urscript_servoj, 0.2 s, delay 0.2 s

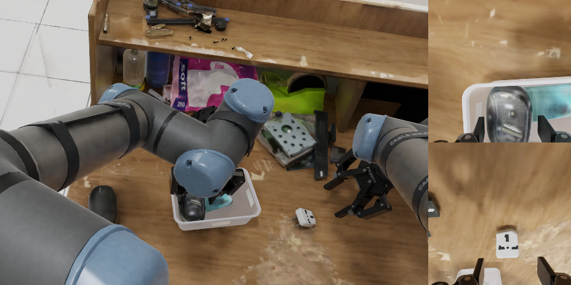R joints -97 -114 -104 -69 122 62, 510 -329 79, -18 55 -81, -96 -28 2, 60. L joints -114 -118 -99 -59 98 -37, 496 -57 47, -4 17 -99, 20 -96 -17, 61. Camera -3 -6 952, 57 -7 -82, 6 -99 13
servoj([-1.6973, -1.9922, -1.8105, -1.2034, 2.1230, 1.0734]) # right
rq_move(79) # right
servoj([-1.9936, -2.0634, -1.7193, -1.0376, 1.7072, -0.6396]) # left
rq_move(78) # left

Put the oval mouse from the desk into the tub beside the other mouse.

rq_move(81) # right
servoj([-1.9931, -2.0348, -1.6985, -1.0871, 1.7054, -0.6400]) # left
rq_move(67) # left
